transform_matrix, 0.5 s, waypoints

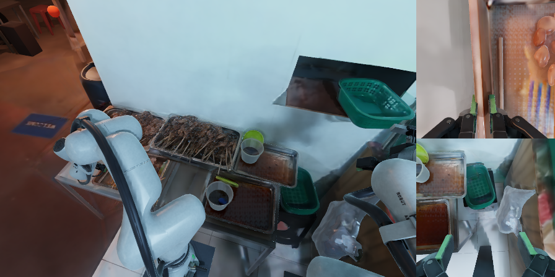R 348 -322 484, 46 0 -89, -2 -100 -1, 91. L 304 862 32, 28 -2 -96, -1 -100 1, 19. Camera -154 82 1055, 63 19 -75, 29 -96 0
right matrix: 0.887 -0.023 0.460 0.348 -0.026 -1.000 0.002 -0.322 0.460 -0.014 -0.888 0.484; gripper: 0.091
left matrix: 0.961 -0.014 0.275 0.304 -0.010 -1.000 -0.017 0.862 0.276 0.013 -0.961 0.032; gripper: 0.019

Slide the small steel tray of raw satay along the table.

left matrix: 0.952 -0.021 0.304 0.308 -0.010 -0.999 -0.040 0.829 0.305 0.035 -0.952 0.039; gripper: 0.000
